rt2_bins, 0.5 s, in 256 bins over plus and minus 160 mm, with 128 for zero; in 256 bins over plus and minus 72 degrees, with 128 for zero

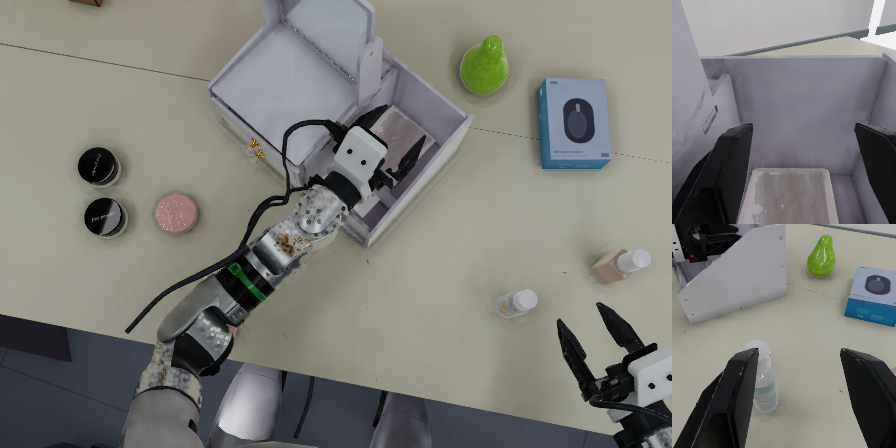R 267 -236 145, 75 59 -30, 61 -79 -4, 46. L 447 17 109, 90 -42 -11, -42 -91 -1, 58. Camera 141 14 853, 21 6 -98, 28 -96 0

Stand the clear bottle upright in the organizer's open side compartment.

0 124 143 123 127 128 132 107 92 145 140 128 128 128 72
